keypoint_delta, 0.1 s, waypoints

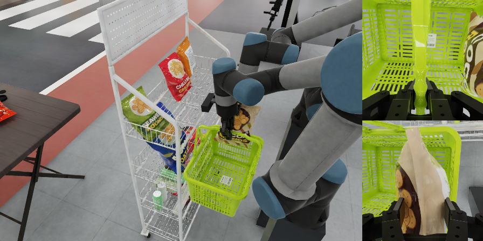R 233 636 851, -13 97 -22, 40 25 88, 44. L 180 663 724, 16 98 -7, 39 0 92, 6. Camera 1649, 0 63 78, 100 0 0

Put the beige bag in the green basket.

R497579483523510533491490463 L500500500497500494502500506
